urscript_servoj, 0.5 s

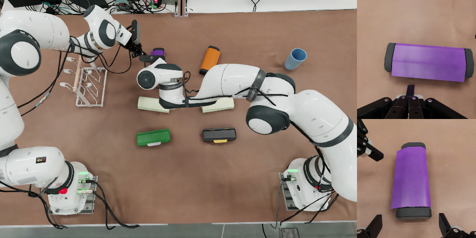R joints 53 67 11 -55 -55 130 91, 520 150 47, 59 -1 -81, -1 -100 0, 88. L joints 6 46 -29 -100 -17 150 88, 642 221 58, 2 -52 -85, -100 -5 0, 0. Camera -97 36 1024, 35 0 -94, -1 -100 -1
servoj([0.9169, 1.1746, 0.1877, -0.9555, -0.9602, 2.2648, 1.5807]) # right
rq_move(1) # right
servoj([0.1019, 0.7950, -0.5114, -1.7530, -0.2916, 2.6217, 1.5356]) # left
rq_move(254) # left

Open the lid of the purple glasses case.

servoj([0.9155, 1.2160, 0.1782, -0.9293, -0.9636, 2.2805, 1.5871]) # right
servoj([0.0848, 0.8482, -0.5027, -1.7424, -0.2852, 2.6643, 1.5455]) # left
rq_move(255) # left
